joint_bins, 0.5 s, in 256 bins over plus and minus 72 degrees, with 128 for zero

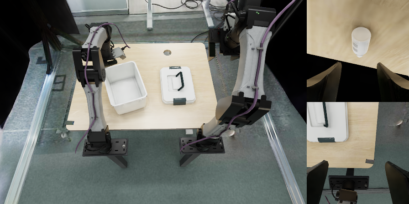R joints -11 86 110 -86 -6 -10, 281 -275 307, 47 1 -88, 0 -100 -1, 87. L joints 0 134 119 -75 -11 67, 440 296 70, -2 19 -98, -92 -38 -6, 55. Camera -199 8 838, 47 -1 -88, -2 -100 0

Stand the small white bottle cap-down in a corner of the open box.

128 128 128 128 128 128 255 128 128 127 129 128 128 162
